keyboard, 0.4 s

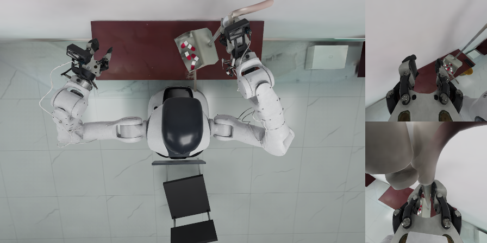R 165 751 200, -38 28 88, 91 -3 41, 21. L -279 805 119, 45 31 84, 88 0 -47, 44. Camera 1512, 2 98 -21, 100 -2 0

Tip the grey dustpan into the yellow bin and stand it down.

R> d110 r9 s18 e14 j1 x21 L> a27 f14 w4 q3 x1
